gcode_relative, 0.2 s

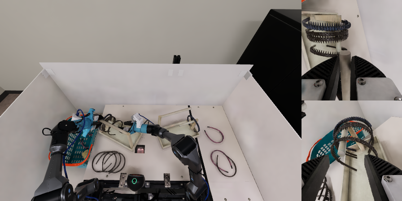R 349 153 142, 24 93 -28, 80 -36 -48, 59. L 334 273 243, 63 -31 -72, 64 -31 70, 17. Camera -61 -38 923, 64 0 -77, 1 -100 1

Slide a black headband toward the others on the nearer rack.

T1 G91 G1 X5.7 Y12.5 Z-0.3 A-0.1 B-0.1 C0.2 S60.2
T2 G91 G1 X0.0 Y0.0 Z0.0 A0.0 B0.0 C0.0 S0.0
